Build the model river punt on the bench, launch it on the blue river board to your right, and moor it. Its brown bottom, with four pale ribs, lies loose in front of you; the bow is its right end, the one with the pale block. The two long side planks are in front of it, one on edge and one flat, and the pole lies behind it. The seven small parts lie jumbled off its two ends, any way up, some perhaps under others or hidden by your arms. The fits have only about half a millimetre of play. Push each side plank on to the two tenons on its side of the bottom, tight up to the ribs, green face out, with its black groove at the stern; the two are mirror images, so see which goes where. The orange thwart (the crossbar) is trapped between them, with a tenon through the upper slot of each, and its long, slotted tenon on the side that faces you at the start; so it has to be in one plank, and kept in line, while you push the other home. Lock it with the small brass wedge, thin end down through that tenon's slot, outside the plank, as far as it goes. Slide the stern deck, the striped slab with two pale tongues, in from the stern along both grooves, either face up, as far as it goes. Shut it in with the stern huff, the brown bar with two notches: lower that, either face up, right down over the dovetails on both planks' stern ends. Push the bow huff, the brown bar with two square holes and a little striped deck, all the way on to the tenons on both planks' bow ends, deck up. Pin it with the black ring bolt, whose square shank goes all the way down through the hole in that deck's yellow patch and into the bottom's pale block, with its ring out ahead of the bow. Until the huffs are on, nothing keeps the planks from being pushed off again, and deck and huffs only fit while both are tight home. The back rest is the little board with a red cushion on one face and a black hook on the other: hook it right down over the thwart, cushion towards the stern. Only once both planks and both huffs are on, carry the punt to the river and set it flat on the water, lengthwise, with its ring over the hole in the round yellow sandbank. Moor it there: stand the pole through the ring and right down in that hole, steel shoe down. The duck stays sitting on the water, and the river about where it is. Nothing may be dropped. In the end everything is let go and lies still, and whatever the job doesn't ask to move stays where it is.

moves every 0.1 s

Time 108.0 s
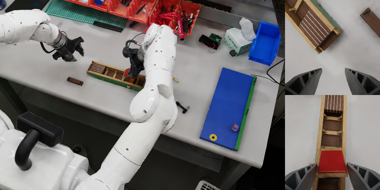C559 R489767445460590518528493596041e509685355 L430770466530593520415536461032e376656393

R501512500495505501490
R500511499497503501490
R499508499498502501490
R500507499498502501490
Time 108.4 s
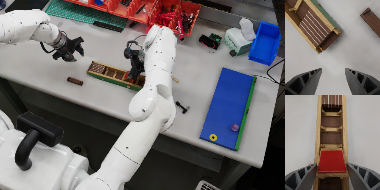C559 R490770445460590516531497595041e508688356 L430770466530593520415536461032e376656393

R500507500497503500490
R500508499497503501490
R498505499
R499502499
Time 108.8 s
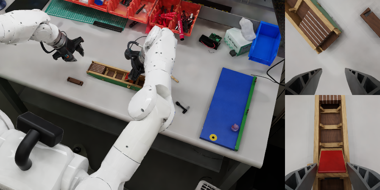C559 R490773445460591514535500594041e508690358 L430770466530593520415536461032e376656393

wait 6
R500502500
R500505500
R500506500
R500505500
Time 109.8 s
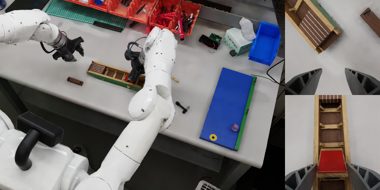C559 R490774445460590514535501594041e508691358 L430770466530593520415536461032e376656393

R500503500
R499501501
R499500501501499499490
R498500501500499498490
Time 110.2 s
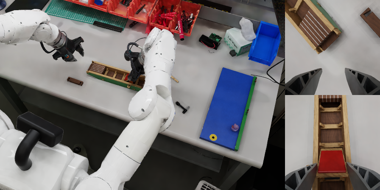C559 R489775445460591514535500594041e507691358 L430770466530593520415536461032e376656393

R498501501498500494490
R497501502497500490490
R496501502497499490490
R497502501498499491490
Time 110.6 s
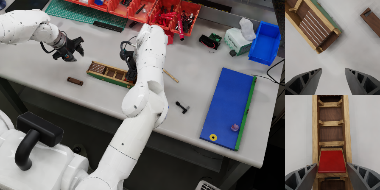C559 R489776445471595511535500594041e503690360 L430770466530593520415536461032e376656393

R499503501499499494490
R499503501499499496490
R500503501
R500504500
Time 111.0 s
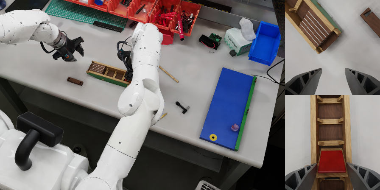C559 R489777446475596509535500594041e500689362 L430770466530593520415536461032e376656393

R500503499
hold
hold
hold
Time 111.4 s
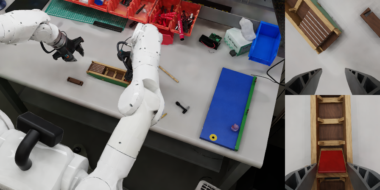C559 R488777445475596509534500594041e500689362 L430770466530593520415536461032e376656393

R500501500500500500514 L498503494502506504540
R500501500500500500509 L496505488503512507540
R500501500500500500508 L496506484502515508538
L496506484502515508518
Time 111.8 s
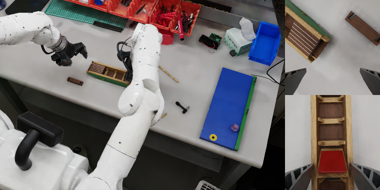C559 R488777445475596509534500594050e501689362 L429772462525595519407529477079e377654392

L496506485502515508507
L496506484502516508500
R507490498501500499500 L496506485501516508500
R515480495502500499500 L496506484501515508500
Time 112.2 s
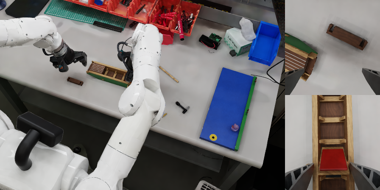C559 R490776444476596509534499594050e502688360 L427775456518597517402518499082e379653391

R526480492506501497500 L497505487501513507500
R533488489508502496500 L497505487500512506500
R534492485507502496500 L498504490500511505500
R535493486507501495500 L498504490500510505500
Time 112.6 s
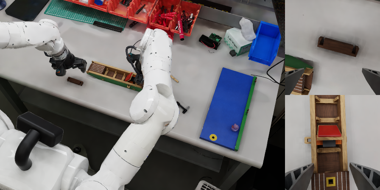C559 R502772441481596520535488593050e510679350 L425776451512598515402510516082e380653390

R535495486508501495500 L497504489500510505500
R533496486508502496500 L497504490500510505500e497501501
R522497490505501498500e509489481 L499502494500507503500e497501502
R517497492503501498500e505491486 L499502495500505502500
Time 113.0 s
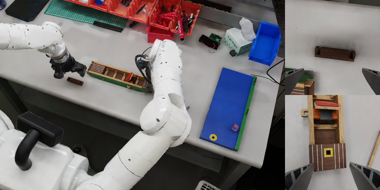C559 R513771436487595528536478591050e517675340 L425777448509599514404505527082e380653390

R517498493503501497500 L498503494499505503500
R517498493504501497500 L498502494499505503500
R514498494503501498500 L499502497500504502500
R511498495502500499500 L499501497500503501500
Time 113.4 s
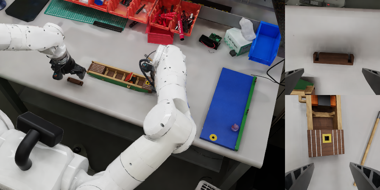C559 R518770434490594532536473589050e519673336 L424778447506599513406502533082e380653390

R509499497502500499500 L500501496500503501500
R508499497 L500501497
R507499497502500499500 L500501498500502501500
R508499497 L499501499500503501500
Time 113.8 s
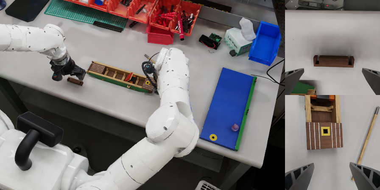C559 R521770433491593535535470589050e520673334 L424779446506599513406501535082e380653390

R507499496502501499500 L499501498500503501500
R505499498 L499501498
R502499499
hold
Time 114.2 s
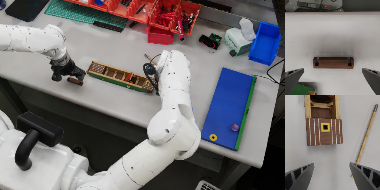C559 R523770432492593536536469588050e521672332 L423779445505599513407500537082e380653390

hold
L501508501
L501514501
L500514501499499501500
L501511502
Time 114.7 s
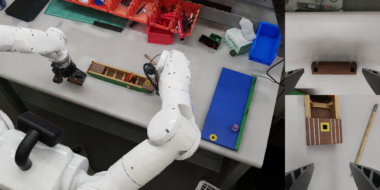C559 R523770432492593536536469588050e521672332 L424783445505599512407500537082e382655393

L501509504
L500508503
L500507503
L500507502
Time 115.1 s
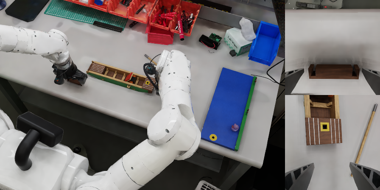C559 R523770432492593536536468588050e521672332 L424786445504599511407500537082e383656394

L501507502
L501506502
L501504502
L500502503
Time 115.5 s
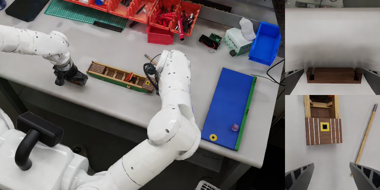C559 R523770432492593536536468588050e521672332 L424789446504599511407500537082e384657396

L500500502
hold
L500500501501500500460
L500500502501500500460
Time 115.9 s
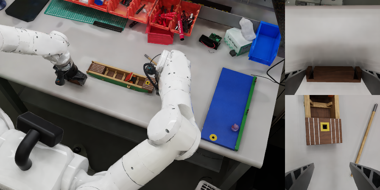C559 R523770432492593536536468588050e521672332 L424789446505599512407500537073e384657396

L499500500500500500460
L499500500500500500460
L500500500500500500460
hold
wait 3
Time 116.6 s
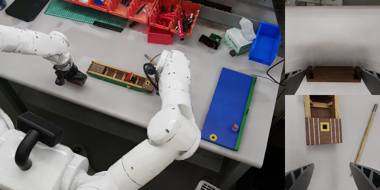C559 R523770432492593536536468588050e521673332 L424789446505599512407500537073e383657395

R486503505498499506533 L500493501
R472505510497497512533 L500486500
R464505514497497514521 L501481503500495500490
R464505514497497514500 L501481504499490500490
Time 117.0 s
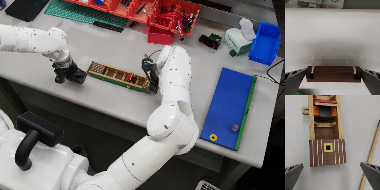C559 R513771436477592532537478590082e521677337 L425783446504599511405501532073e383655393

R469503513498497512500 L501484505500491500490
R470504513497498513500 L501487505500489500490
R466504513496498514500 L501489504499486501490
R470505512497498512500 L501490505500488501490
